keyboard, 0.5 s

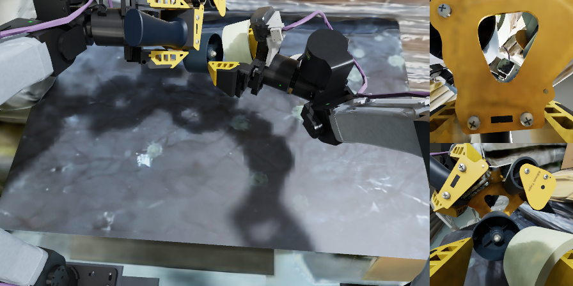R -5 467 384, -89 1 46, 45 20 87, 81. L -72 390 367, 99 13 3, 7 -68 73, 60. Camera 663, -5 92 40, 100 5 0

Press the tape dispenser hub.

R> d25 r6 s8 L> f1 x39
